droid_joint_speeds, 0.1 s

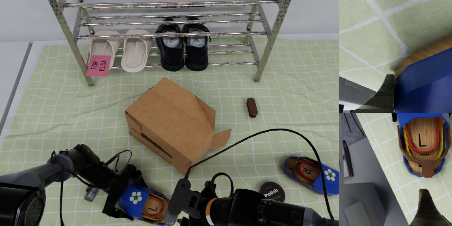R joints 66 82 -51 0 35 1, 139 10 124, 18 41 -89, 91 -42 -1, 36. L joints -10 101 -41 -45 56 -41, 196 140 21, -27 -56 -78, 90 -43 0, 86. Camera 6 50 777, 54 -2 -84, -3 -100 0

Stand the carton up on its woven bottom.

[-0.09, 0.04, -0.09, 0.02, 0.08, -0.04, 0.68, 0.04, -0.07, -0.06, 0.06, 0.11, -0.09, 0.54]
